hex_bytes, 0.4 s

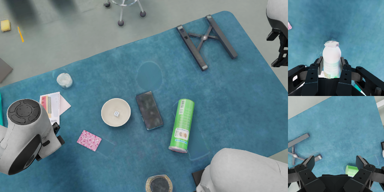R 388 576 368, 0 100 0, -5 0 -100, 85. L -366 814 140, -26 96 -4, -73 -23 -64, 33. Camera 891, 0 93 36, 100 0 0

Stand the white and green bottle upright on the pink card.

80080080080080080000A8B37216D58CCB767C7FF0
